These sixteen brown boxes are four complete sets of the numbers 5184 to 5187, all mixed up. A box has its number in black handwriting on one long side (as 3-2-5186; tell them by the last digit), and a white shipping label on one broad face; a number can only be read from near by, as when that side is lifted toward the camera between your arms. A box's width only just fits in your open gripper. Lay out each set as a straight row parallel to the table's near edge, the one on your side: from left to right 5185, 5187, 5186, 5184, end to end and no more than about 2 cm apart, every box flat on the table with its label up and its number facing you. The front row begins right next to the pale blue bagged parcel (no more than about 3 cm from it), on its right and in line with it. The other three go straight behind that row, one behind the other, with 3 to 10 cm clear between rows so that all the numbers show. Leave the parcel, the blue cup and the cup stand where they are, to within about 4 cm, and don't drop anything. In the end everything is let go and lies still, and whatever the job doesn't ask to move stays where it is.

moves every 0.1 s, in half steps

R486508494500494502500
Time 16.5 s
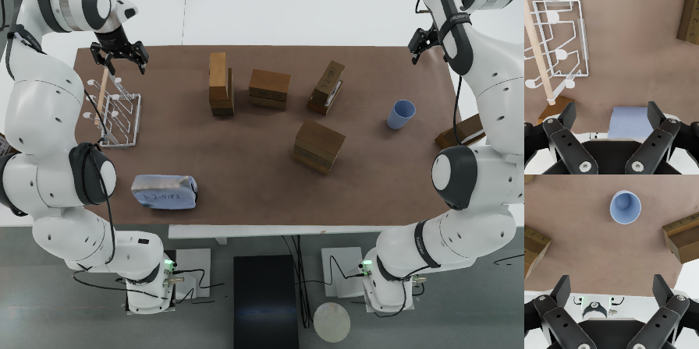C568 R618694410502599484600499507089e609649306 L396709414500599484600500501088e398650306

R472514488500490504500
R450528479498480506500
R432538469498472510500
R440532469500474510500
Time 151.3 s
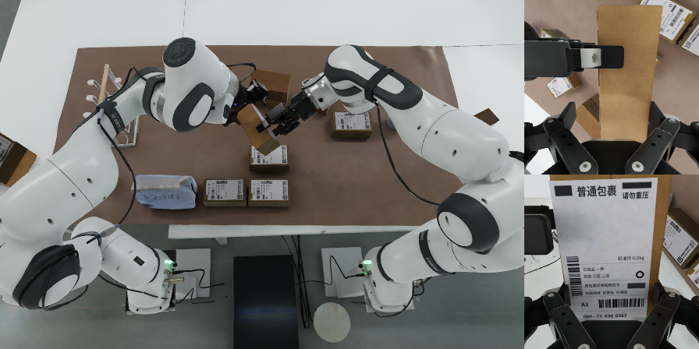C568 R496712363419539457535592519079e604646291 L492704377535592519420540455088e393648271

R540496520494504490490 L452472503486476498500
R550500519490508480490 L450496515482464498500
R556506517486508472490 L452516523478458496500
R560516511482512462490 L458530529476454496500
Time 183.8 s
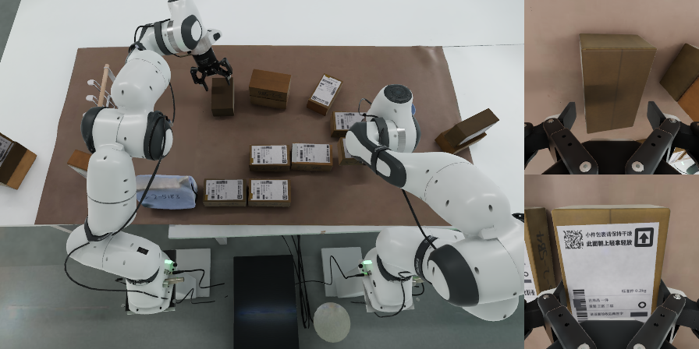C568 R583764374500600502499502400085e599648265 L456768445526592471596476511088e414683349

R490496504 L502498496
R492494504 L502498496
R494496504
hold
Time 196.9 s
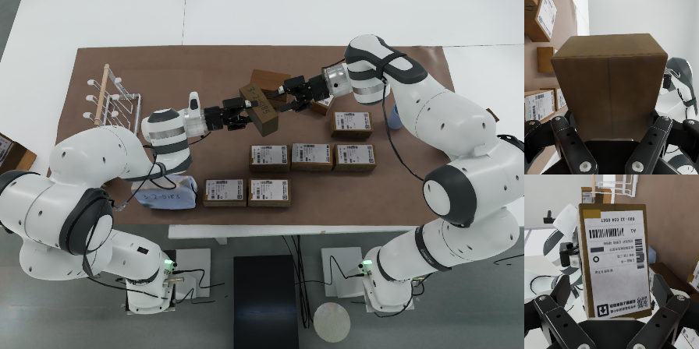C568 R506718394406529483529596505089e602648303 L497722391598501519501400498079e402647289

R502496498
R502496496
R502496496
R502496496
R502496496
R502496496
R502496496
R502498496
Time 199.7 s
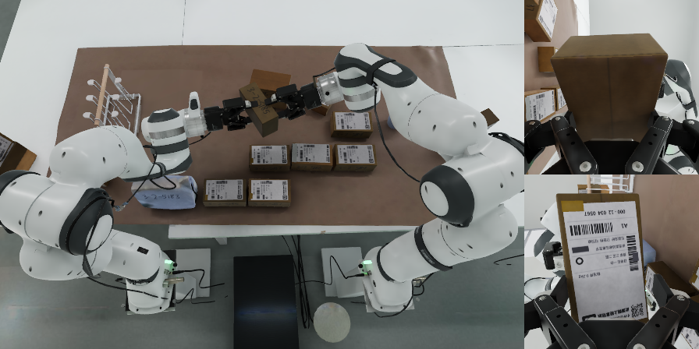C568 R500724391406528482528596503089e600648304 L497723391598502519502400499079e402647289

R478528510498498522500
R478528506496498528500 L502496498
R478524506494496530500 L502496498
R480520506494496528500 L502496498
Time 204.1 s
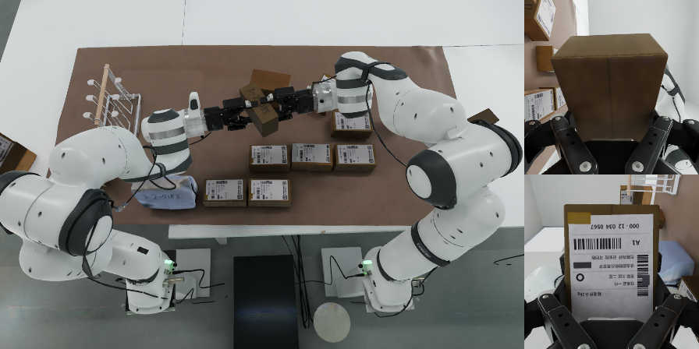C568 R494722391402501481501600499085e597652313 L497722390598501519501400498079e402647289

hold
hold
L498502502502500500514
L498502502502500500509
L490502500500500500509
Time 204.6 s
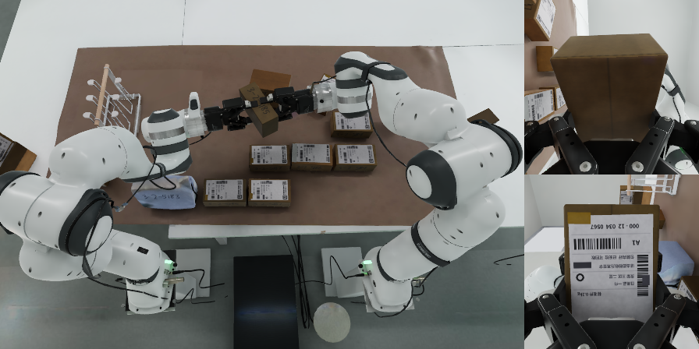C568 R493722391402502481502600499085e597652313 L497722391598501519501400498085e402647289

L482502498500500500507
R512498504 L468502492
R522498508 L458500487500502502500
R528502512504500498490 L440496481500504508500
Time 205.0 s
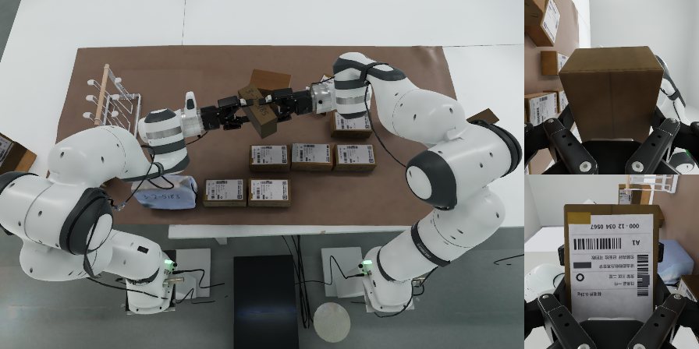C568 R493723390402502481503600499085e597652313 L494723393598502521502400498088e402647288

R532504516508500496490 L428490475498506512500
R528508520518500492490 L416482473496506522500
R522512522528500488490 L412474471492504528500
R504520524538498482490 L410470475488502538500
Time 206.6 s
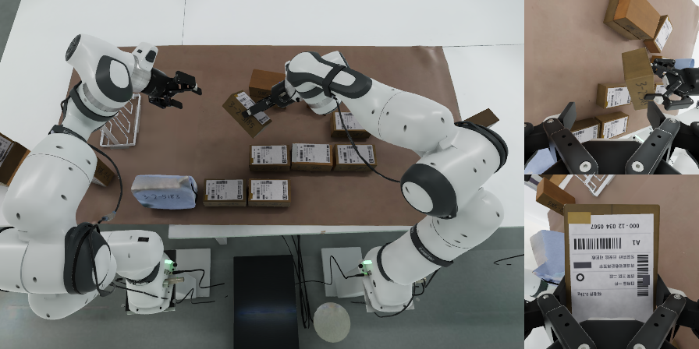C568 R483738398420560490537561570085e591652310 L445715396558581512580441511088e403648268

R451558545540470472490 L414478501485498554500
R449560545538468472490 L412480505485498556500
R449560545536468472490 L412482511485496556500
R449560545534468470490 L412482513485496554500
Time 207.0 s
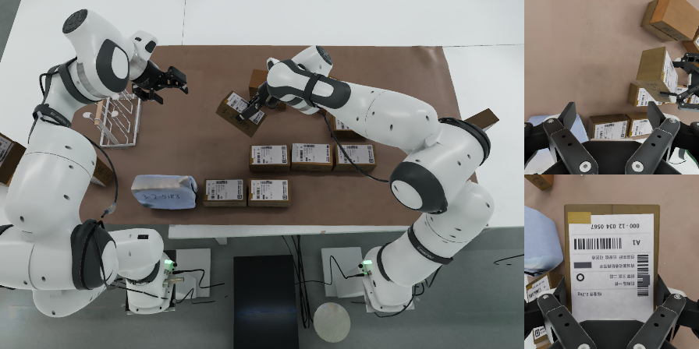C568 R478743401432573493534540585085e586654314 L432712396534594509593465513088e405648270

R451562545532468470490 L412482515483496554500
R451562545530468468490 L418484515485496550500
R453564545528468468490 L426484515487496546500
R453566547526468466490 L440486513488494536500
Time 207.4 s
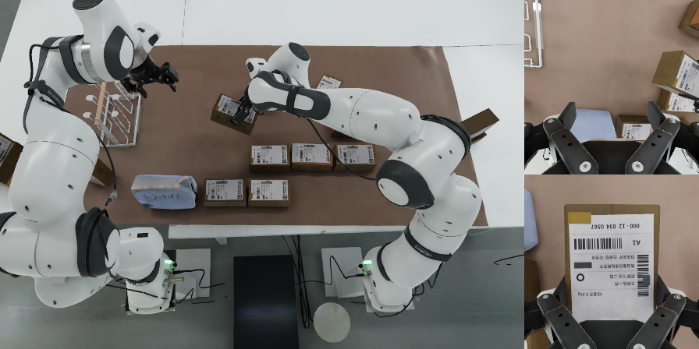C568 R472748403445583497524519595085e580658318 L422710398511599504598488514088e406647275

R455568547524466466490 L450488509490494530500
R466558540516476474490 L462490504492494520500
R472558536510478474490 L472492500494494514500
R482558534508480474490 L480494498494494510500
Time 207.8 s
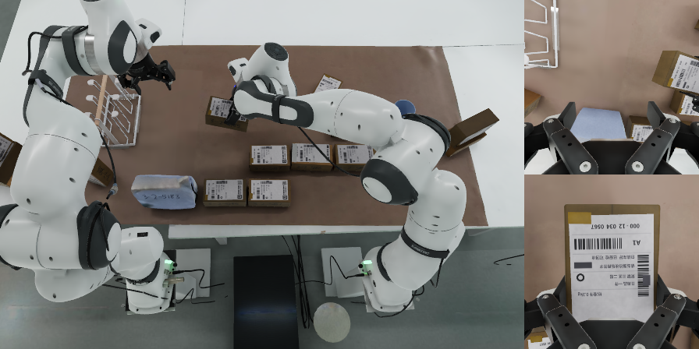C568 R467752406455589501513506599085e574663321 L418709399504600502599496514088e407647278

R486556532506480474490 L482494496494494510500
R488556528506484478490 L484494496496494508500
R490554526504486480490 L484494496496494508500
R494554524502488480490 L488496498496496506500
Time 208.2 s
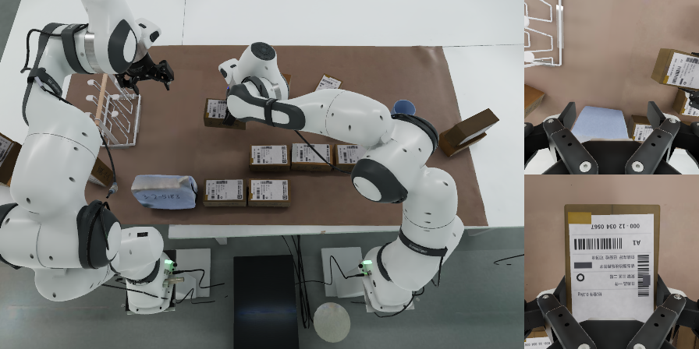C568 R464755408461592502505500600085e570666323 L417709398502600501599498516088e406647278

R498550522500490482490 L492498500
R500550522500492484490
R500552520500494486490
R504550518498494486490
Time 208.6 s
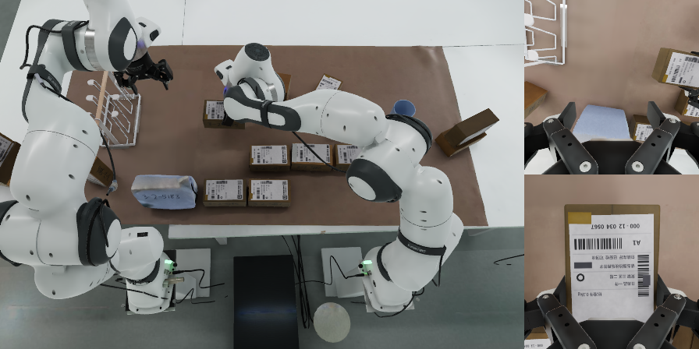C568 R463757409464593502502498600085e568668324 L416709399500600499599500516088e406647279

R506546516498496488490
R506540518498496488490
R508536516498496490490
R508536516496498490490
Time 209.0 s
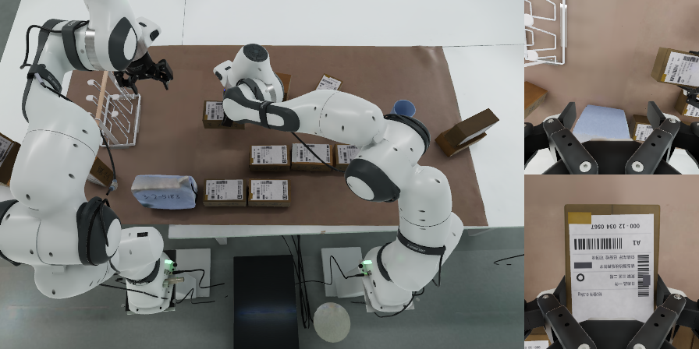C568 R463758409465594502502498600085e567669325 L416709399500600499599500516088e406647280

R508536516496498490490
R504532516498498492490
R498522514
R496510508
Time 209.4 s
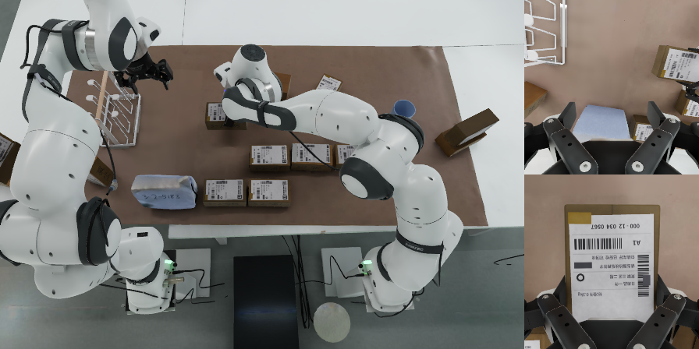C568 R464763411469595501501499600085e566671326 L416709399500600499599500516088e406647280

hold
R500492498
R504492496
R504494496
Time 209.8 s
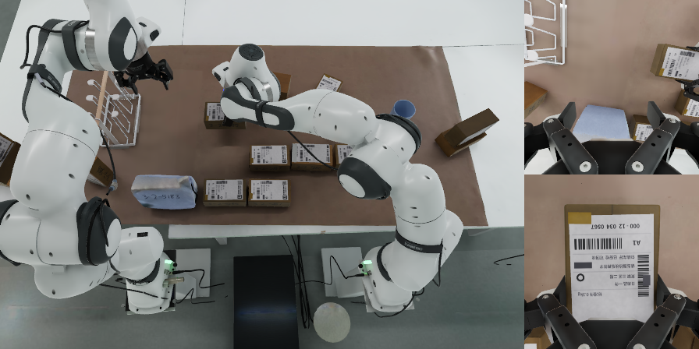C568 R463763411469595501501499600085e565672327 L416709399500600499599500516088e406647280

R506496494
R506496494
R506496494
R506496494
R506498494
R506498494
R506500494
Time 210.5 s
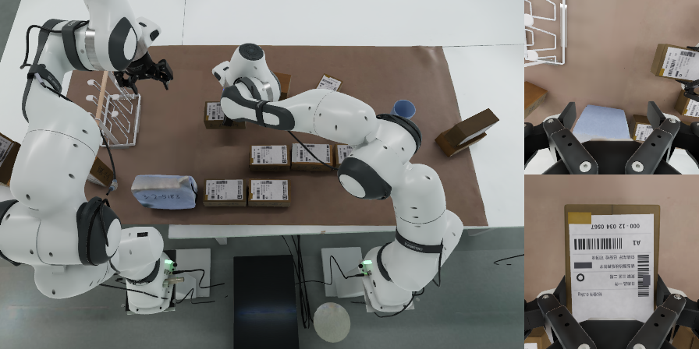C568 R463763411469595501501499600085e565672327 L416709399500600499599500516088e406647280

R506500494
R504502496
R502500498
R500500500
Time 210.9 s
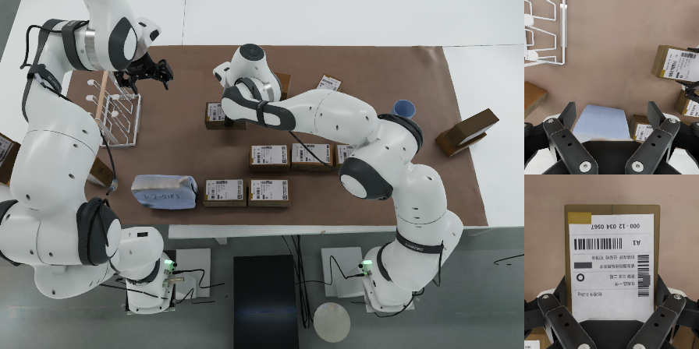C568 R464763411469595501501499600085e565671326 L416708399500600499599500516088e406647279

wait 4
R498512502
R498524504498502502490
R498540504
R494552506
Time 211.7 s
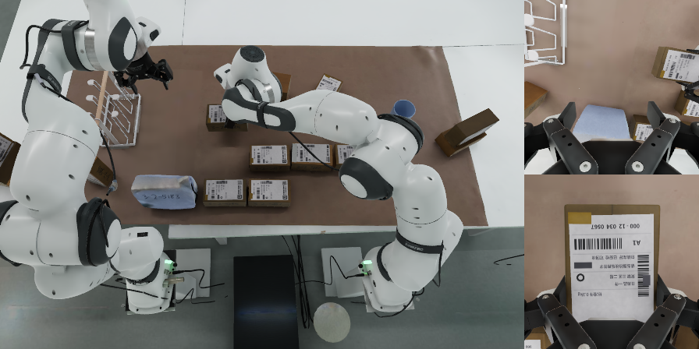C568 R465765410470595500501500600085e565672326 L416708399500600500599500516088e406647279

R492560510
R488562512
R484550512
R482544512
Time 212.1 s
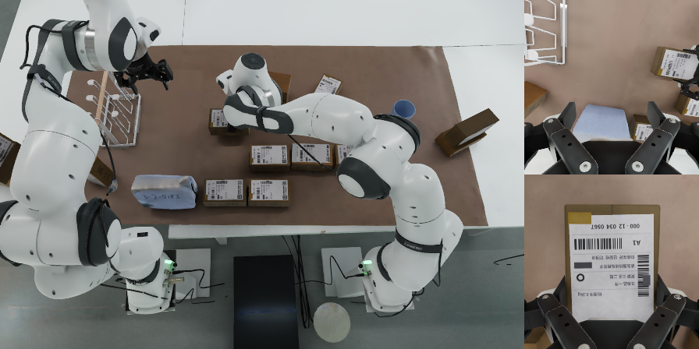C568 R466772409471596500502500600085e564673327 L416708399500600499599500516088e406647279

R482538512500498506490
R482534510500498506490
R482532510500498506490
R482532512500498508490
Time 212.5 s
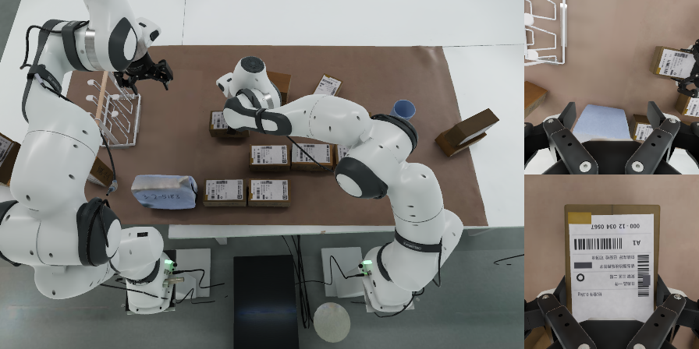C568 R466775409471596500502500600085e564674328 L416709399500600499599500516088e406647279

R482528512500498508490
R482528512500498508490
R482526510500498508490
R482524510500498508490
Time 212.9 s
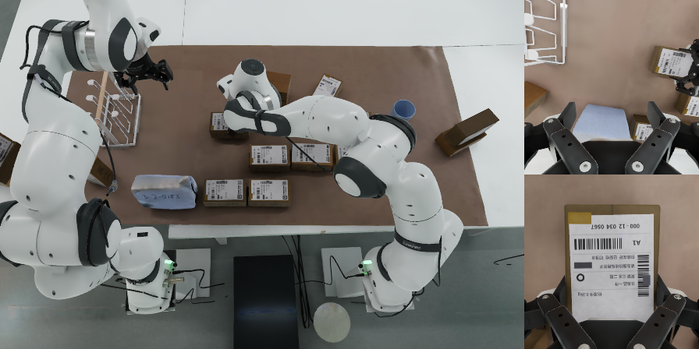C568 R466778410471596500503500600085e563675329 L416708398500600499599500516088e406647279

R482524510500498508490
R482520510498498508490
R482516510498498508490
R482514512498498508490
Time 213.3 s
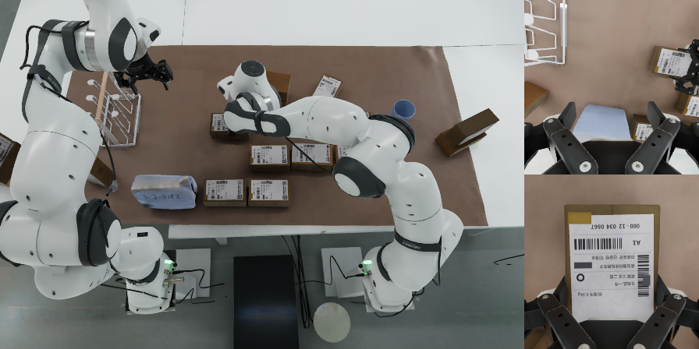C568 R466779409471596500503500600085e563675329 L416708398500600499599500516088e406647279

R482512512500498508490
R482512510500498508490
R482510510500498506490
R484508508
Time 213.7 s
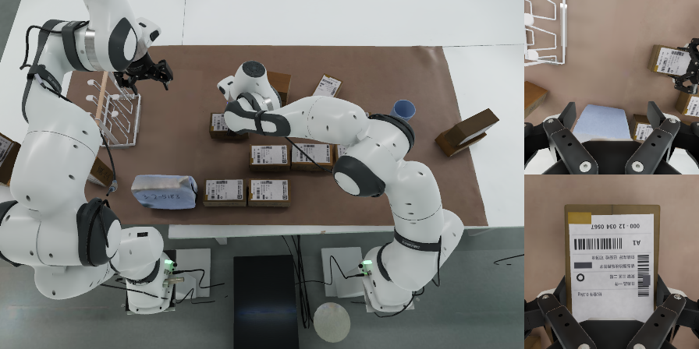C568 R465780410469595501502500600085e563676330 L416708398500600499599500516088e406647279

R488506504
R490506504
R492504502
R496504500
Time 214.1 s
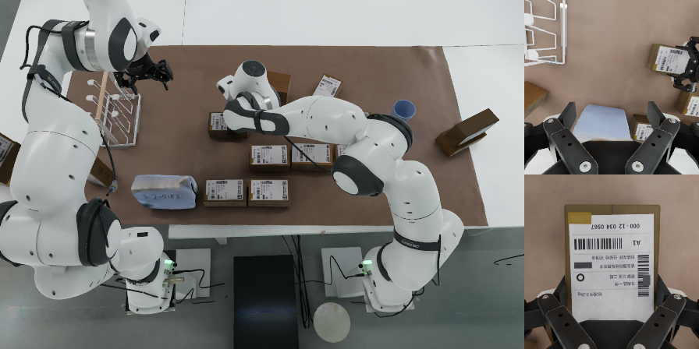C568 R464780411468595501502500600085e562677330 L416708398500600499599500516088e406647279

R498504498
R500504498
R500504498
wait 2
R502502496498500500514
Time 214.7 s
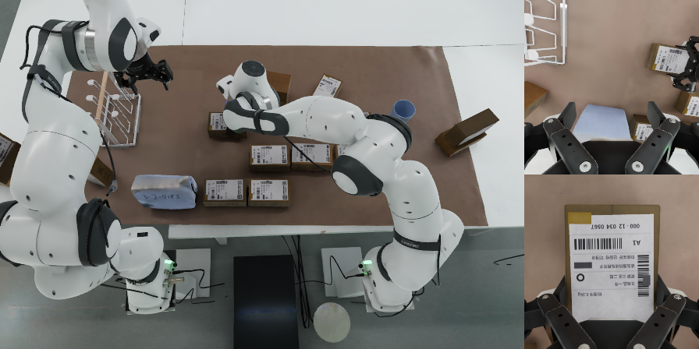C568 R463780411468595501502500600085e562677330 L416708398500600499599500516088e406647279

R502500494
R504494492
R508486490
R516464494
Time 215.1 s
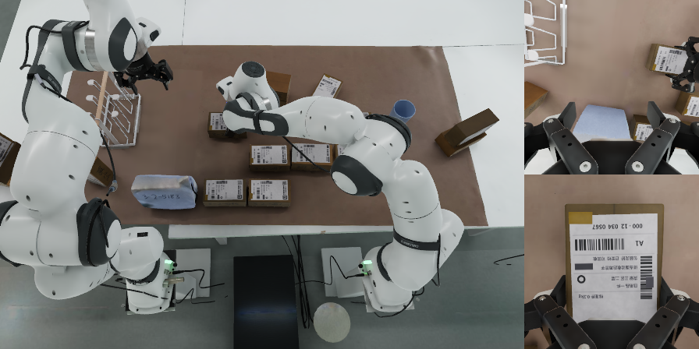C568 R463781411468595500502501600089e562677331 L416708399500600500599500516088e406647279

R524444496
R538416504504502498500
R552392509504506498500
R572370519508510496500
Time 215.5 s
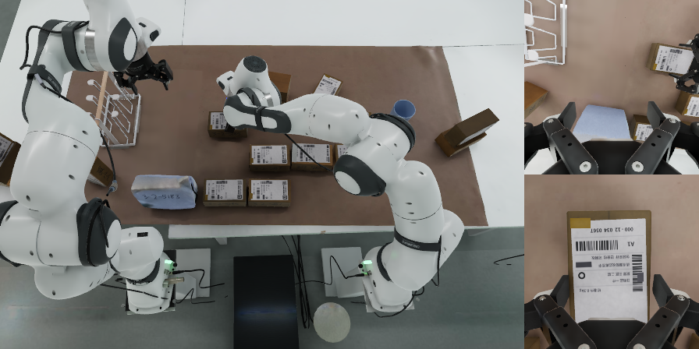C568 R464773413466594502503499600089e564675329 L416708399500600500599500516088e406647279

R588360527510514492500
R606364537514518490500
R619374543516522488500
R623404543516522488500
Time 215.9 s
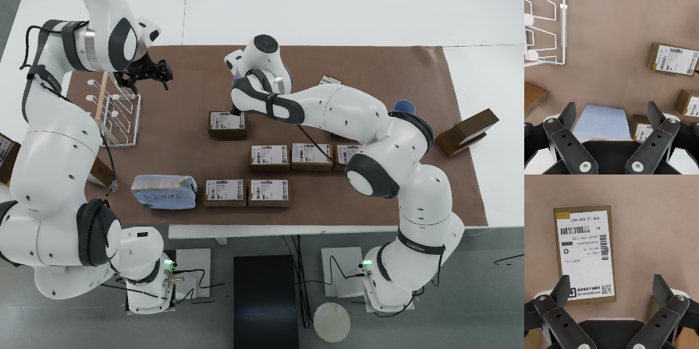C568 R473755422466594510509493599089e570668326 L416708399500600500599500516088e406647279

R622428539514522488500
R616446535514520488500
R614462537514520490500
R612470541514520490500
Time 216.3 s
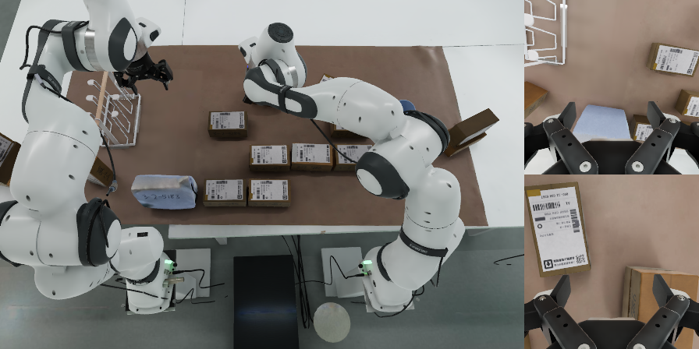C568 R485749430470594517515487598089e574664324 L416708399500600500599500516088e406647279

R615474545516522492500
R590478529514518494500
R588482527514516494500
R584484525512516494500
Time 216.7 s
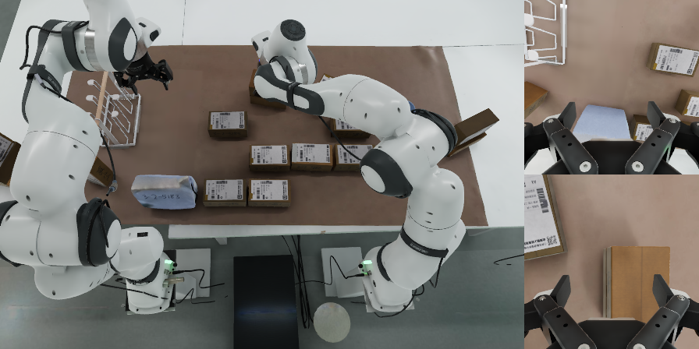C568 R494749437472593523521483596089e577663325 L416708399500600500599500516088e406647279

R584486527512516494500
R580492523512514494500
R570494517512514494500
R560496511510512494500
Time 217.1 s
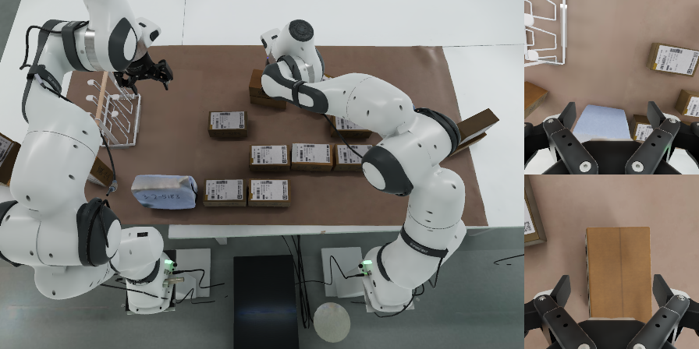C568 R501750443473592527525479595089e578663325 L416708399500600500599500516088e406647279

R548492503508510496500
R540494500506508496500
R534498498506508496500
R530500496506508496500
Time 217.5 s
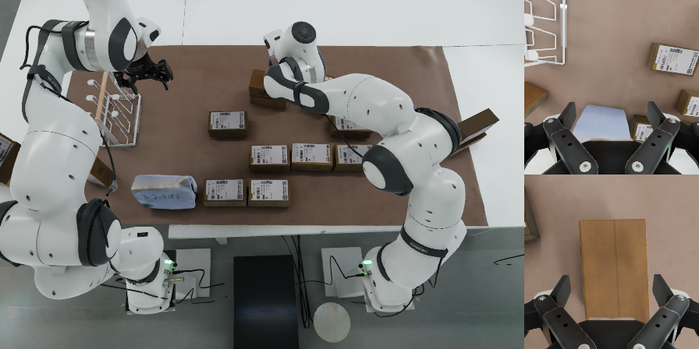C568 R503752444474592528526478594089e578663326 L416708399500600500599500516088e406647279

R526500496506508496500
R524502498506506496500
R520504498506506496500
R520502500506506496500
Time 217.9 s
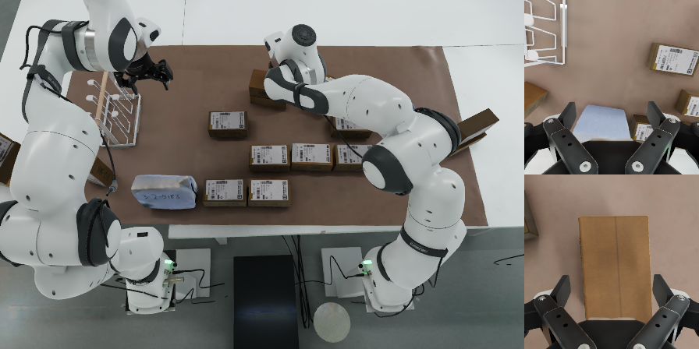C568 R504754444474592529526478594089e578663326 L416708399500600500599500516088e406647279

R520498500506506496500
R520494498506506496500
R520490498506506496500
R520488498506506496500
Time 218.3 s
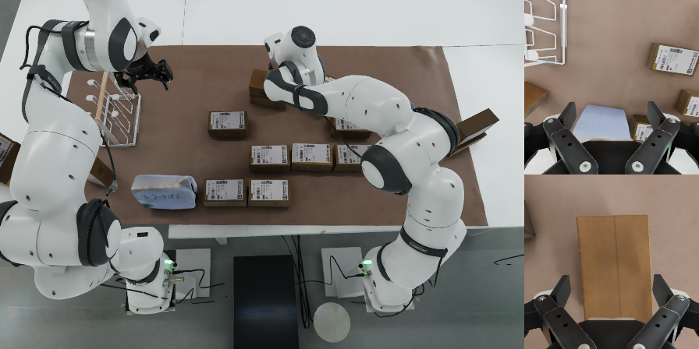C568 R504755444475592530527477594089e578664326 L416708399500600500599500516088e406647279

R518488494504506496500
R516488492
R514488490
R510490490
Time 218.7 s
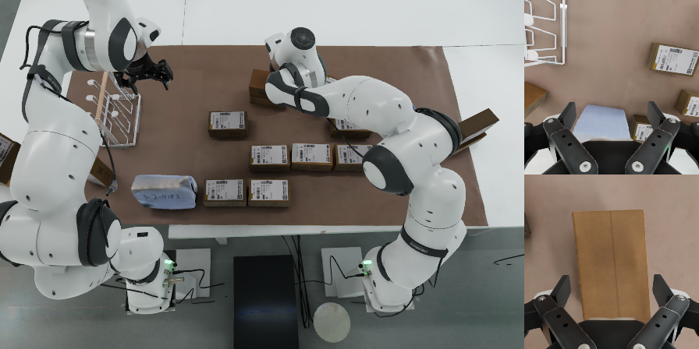C568 R505754444476592532529475593089e579663325 L416708399500600500599500516088e406647279

R506494492
R504498496
hold
R498502502
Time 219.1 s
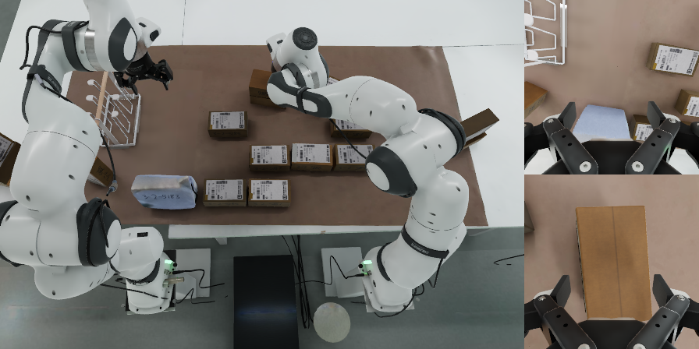C568 R506753443476592532529476593089e580662324 L416708399500600500599500516088e406647279

R496502504
R496502504
R498502504
R498502504
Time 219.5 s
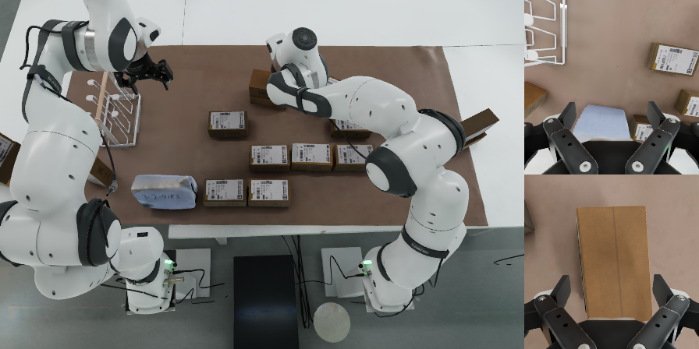C568 R506753443477592532529475593089e579662324 L416708399500600500599500516088e406647279

R498502504
R498502504
R498502504
R498502504
R498502504
R498502504
R498502504
R498502504
R498502504
R496498506
R496494508
R492506510
R490518508
R488528508
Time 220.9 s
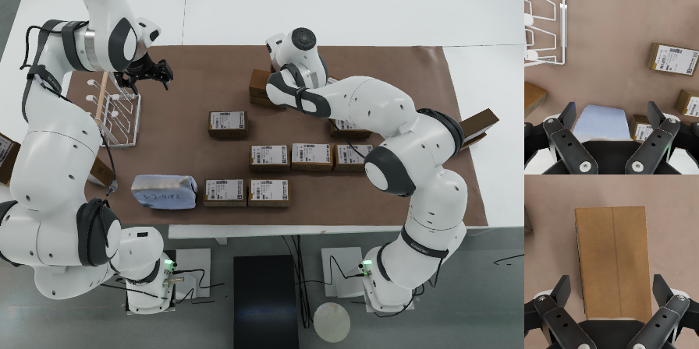C568 R506755443477592531529475593089e579662325 L416708399500600500599500516088e406647279

R484534508
R484528510
R486522512
R490510520
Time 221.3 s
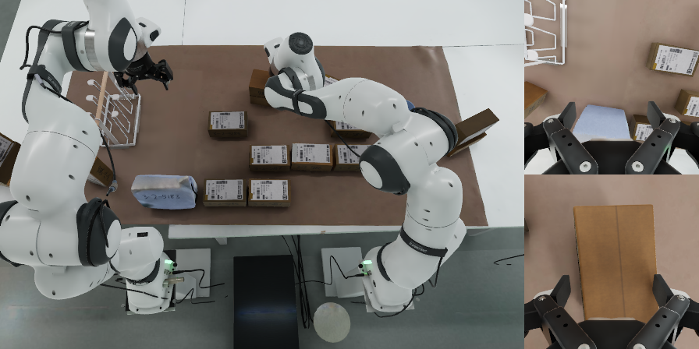C568 R505759444478592531528475593089e577665327 L416708399500600500599500516088e406647279

R494502526
R498498530498500504500
R500498532
R500502528494498504500
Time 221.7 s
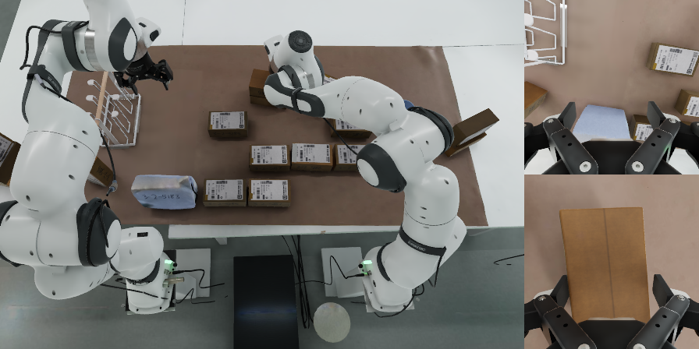C568 R505760448478592533529474592089e576666329 L416708399500600500599500516088e406647279

R498504520490496504500
R494508514488494504500
R490512510488492506500
R486514508488492506500
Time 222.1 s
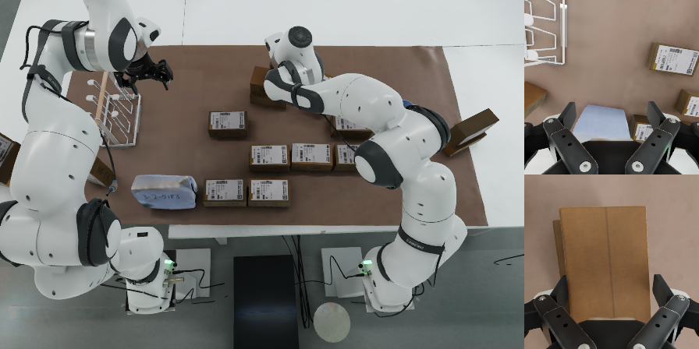C568 R506761450479593531530476592089e576668331 L416708399500600500599500516088e406647279

R484518506488490508500
R482516504484490508500
R482514502480488510500
R484508500476486512500
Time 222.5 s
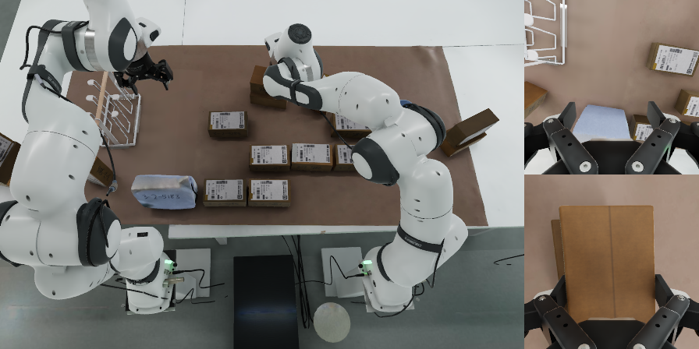C568 R506764451478594525529482594089e576671334 L416708399500600500599500516088e406647279

R484502500472486514500
R484500498470486514500
R480500496470484514500
R478498496478486514500
